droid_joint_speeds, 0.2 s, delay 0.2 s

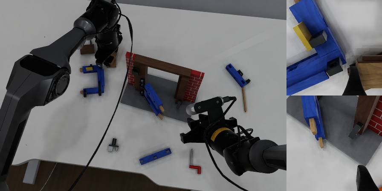R joints 33 103 -25 0 -26 7, 285 -121 103, 55 35 -76, 45 -89 -9, 27. L joints -17 156 -130 4 68 -96, 493 155 23, 0 1 -100, 98 -22 0, 47. Camera 5 -17 886, 39 5 -92, 13 -99 0

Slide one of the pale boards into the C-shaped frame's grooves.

[0.77, -0.21, 0.43, 0.61, -0.48, 1.03, 0.77, 0.01, -0.66, 0.57, -0.16, 0.02, 0.55, 0.65]
